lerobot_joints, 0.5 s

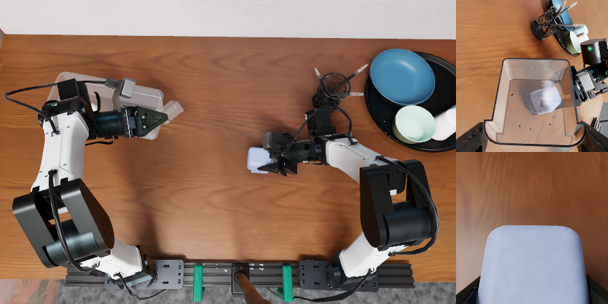R joints 11 106 51 -19 -54 -68, 305 -59 59, 3 82 -57, 100 -5 -2, 57. L joints 18 100 74 -59 68 28, 358 208 211, 34 -86 -38, -42 -50 76, 56. Camera 32 43 895, 33 0 -94, 1 -100 1
{"right_j1.pos": 11.0, "right_j2.pos": 105.6, "right_j3.pos": 51.4, "right_j4.pos": -19.4, "right_j5.pos": -53.6, "right_j6.pos": -68.5, "right_grip.pos": 60, "left_j1.pos": 18.3, "left_j2.pos": 100.2, "left_j3.pos": 74.1, "left_j4.pos": -59.4, "left_j5.pos": 68.4, "left_j6.pos": 28.1, "left_grip.pos": 59}

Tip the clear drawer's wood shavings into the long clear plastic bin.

{"right_j1.pos": 10.9, "right_j2.pos": 105.6, "right_j3.pos": 51.4, "right_j4.pos": -19.4, "right_j5.pos": -53.6, "right_j6.pos": -68.5, "right_grip.pos": 17, "left_j1.pos": -2.7, "left_j2.pos": 107.0, "left_j3.pos": 87.4, "left_j4.pos": -77.7, "left_j5.pos": 60.7, "left_j6.pos": 94.9, "left_grip.pos": 16}
